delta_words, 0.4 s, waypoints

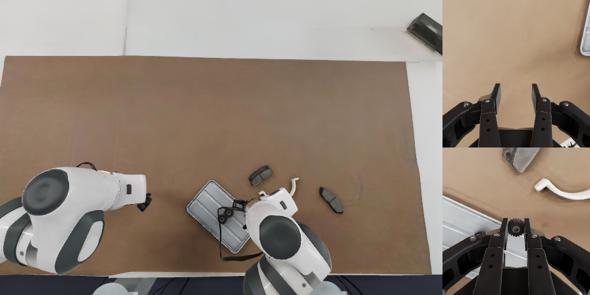R 114 701 -97, 2 100 2, 97 -1 -23, 21. L -237 665 -50, 7 99 -7, 75 -10 -65, 45. Camera 764, 2 99 13, 100 -2 0

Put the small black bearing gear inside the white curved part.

R right 82 down 1 away 32 tipnear 1 ccw 20 tipleft 1 close 21 L right 0 close 1
